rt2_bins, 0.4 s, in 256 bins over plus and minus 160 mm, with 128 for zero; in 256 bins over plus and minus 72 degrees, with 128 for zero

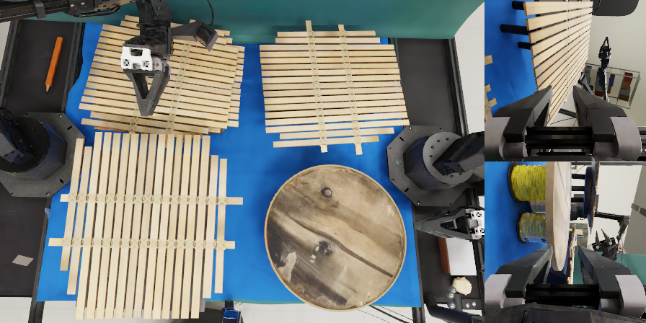R -154 -392 119, -11 99 -10, -2 10 100, 28. L 36 171 250, -92 1 -39, -39 0 92, 23. Camera -184 28 791, 23 -5 -97, 2 -100 5

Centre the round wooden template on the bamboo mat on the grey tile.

0 128 128 128 128 128 128 139 128 129 128 128 128 128 153
